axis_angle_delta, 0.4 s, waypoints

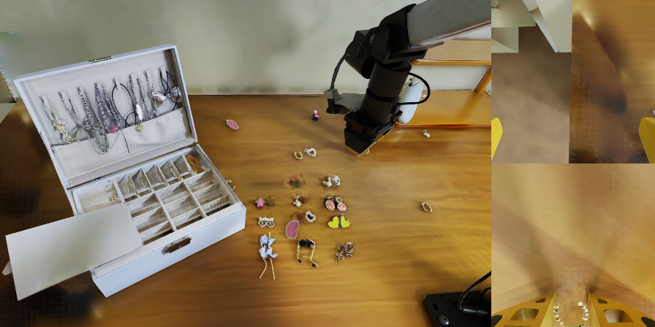R 342 -319 12, -1 -1 -100, 58 -82 0, 21. L 270 445 304, 46 -1 -89, 0 -100 1, 94. Camera -119 -15 453, 69 -10 -71, -9 -99 4

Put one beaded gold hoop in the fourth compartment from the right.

right position: -0.7 2.1 3.0; rotation: 0.65 -0.16 0.74 4.8; gripper: 0.0
left position: 0.0 0.0 0.0; rotation: 0.12 -0.95 0.28 0.1
